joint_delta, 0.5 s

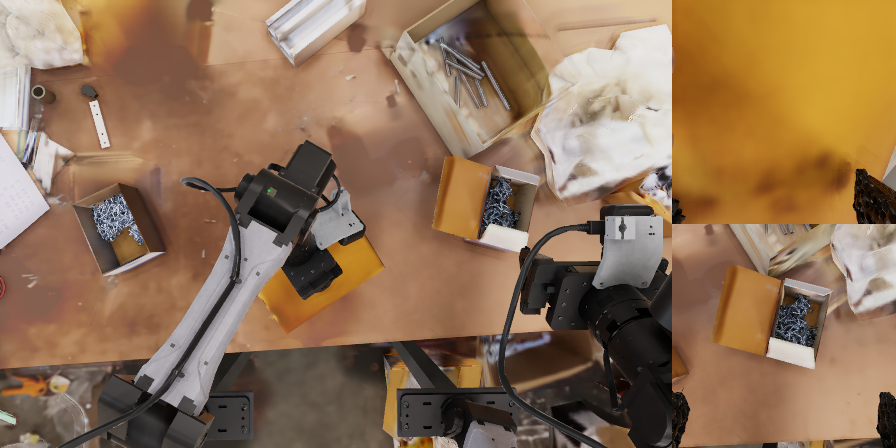R joints -14 77 99 -83 -7 -12, 279 -276 307, 48 1 -87, -1 -100 -1, 94. L joints -29 115 97 -86 21 28, 260 22 114, -36 -21 -91, -74 -54 42, 71. Camera 298 2 857, 4 -3 -100, -1 -100 3

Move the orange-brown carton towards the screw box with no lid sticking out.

L413416459540451379490
